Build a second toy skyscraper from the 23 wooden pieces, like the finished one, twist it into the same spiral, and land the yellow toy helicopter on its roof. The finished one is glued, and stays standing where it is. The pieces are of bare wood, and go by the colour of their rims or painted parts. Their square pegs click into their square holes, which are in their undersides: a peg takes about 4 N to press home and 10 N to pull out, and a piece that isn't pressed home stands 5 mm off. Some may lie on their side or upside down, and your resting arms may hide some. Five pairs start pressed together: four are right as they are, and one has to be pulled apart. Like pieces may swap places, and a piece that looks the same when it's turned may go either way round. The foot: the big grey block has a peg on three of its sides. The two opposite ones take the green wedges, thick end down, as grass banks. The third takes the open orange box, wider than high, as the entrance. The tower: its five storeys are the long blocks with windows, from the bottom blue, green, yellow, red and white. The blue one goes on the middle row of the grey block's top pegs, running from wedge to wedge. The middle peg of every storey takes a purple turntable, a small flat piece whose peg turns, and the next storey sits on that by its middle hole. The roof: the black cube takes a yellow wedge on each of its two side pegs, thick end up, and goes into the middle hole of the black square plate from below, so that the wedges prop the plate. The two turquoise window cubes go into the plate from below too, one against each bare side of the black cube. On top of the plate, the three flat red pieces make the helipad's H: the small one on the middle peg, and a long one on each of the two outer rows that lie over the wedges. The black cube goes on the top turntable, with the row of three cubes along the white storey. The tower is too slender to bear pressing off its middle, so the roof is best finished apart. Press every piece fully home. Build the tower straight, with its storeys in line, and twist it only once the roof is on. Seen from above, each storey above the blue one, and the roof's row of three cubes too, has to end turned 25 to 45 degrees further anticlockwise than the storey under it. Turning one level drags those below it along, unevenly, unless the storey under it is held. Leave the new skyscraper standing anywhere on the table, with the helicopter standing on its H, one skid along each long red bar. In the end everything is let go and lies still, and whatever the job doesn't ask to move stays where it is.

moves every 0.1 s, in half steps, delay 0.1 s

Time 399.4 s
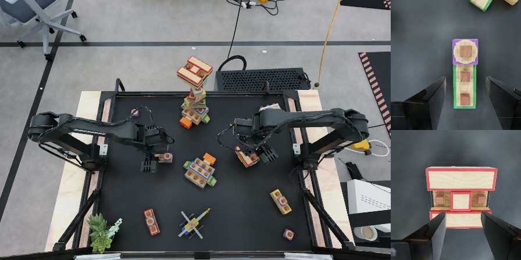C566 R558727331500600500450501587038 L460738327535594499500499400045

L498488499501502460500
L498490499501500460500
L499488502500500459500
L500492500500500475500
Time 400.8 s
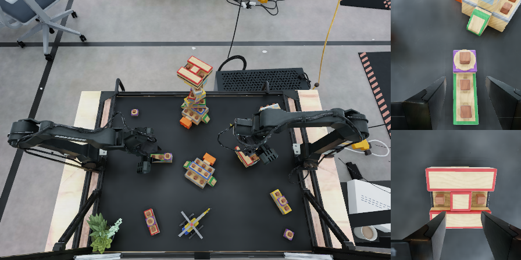C566 R558727331500600500450500587038 L461739327563578499499500400045

L504514500
L503514499
L504512500
L503514499
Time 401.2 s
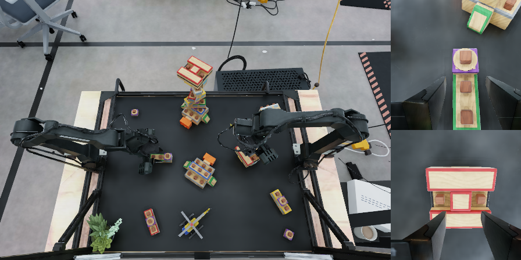C566 R558727331500600500450500587038 L462742327563578500499500400045

L503514499
L503512499
L504510502
L503512499
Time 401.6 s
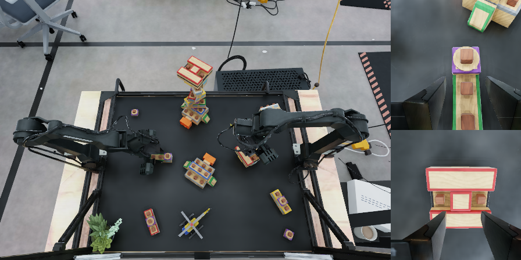C566 R558727331500600500450500587038 L463744327563578500499500400045

L502512501
L502512501
L500508500
L501508498
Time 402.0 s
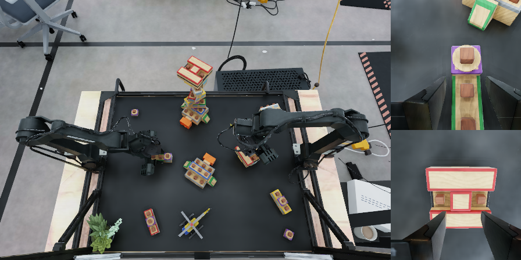C566 R558727331500600500450500587038 L463746327563578500499500400045

L501512498
L503512499
L502508501
L500506500
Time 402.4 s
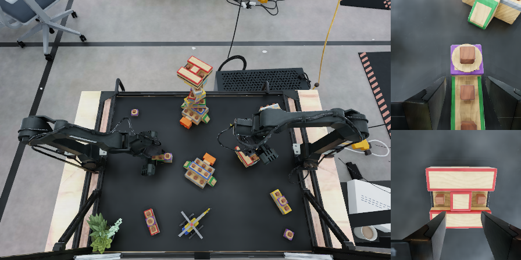C566 R558727331500600500450500587038 L464747327563578500499500400045

L501504498
L500504500500500500460
L500502500500500500460
L498504499499500502468
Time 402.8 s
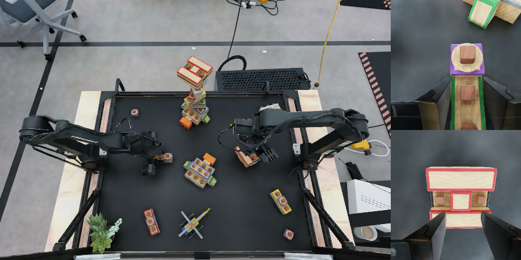C566 R558727331500600500450500587038 L464748327563578500499500400031

L500502500500500500470
L500500500500502500470
L497502501499500502470
hold
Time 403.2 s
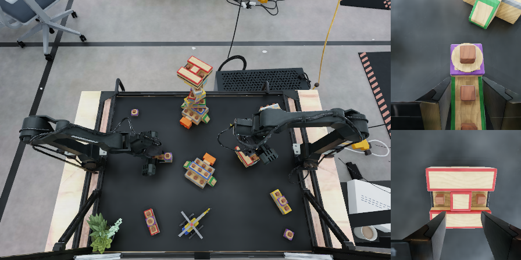C566 R558727331500600500450500587038 L464748327563578499499500400031

hold
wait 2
R493500501
R474504502501504507500
R448508504501508514500
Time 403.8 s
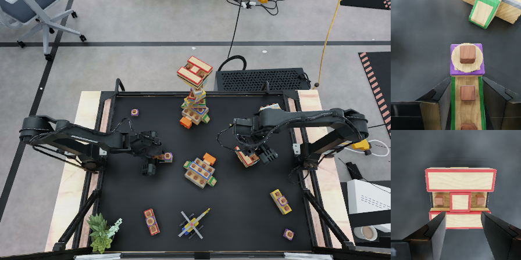C566 R557727331499600500451500587038 L464748327563578499499500400031

R420510504502512522500
R396510503499516527500
R378510502498520533500
R365508501496522537500
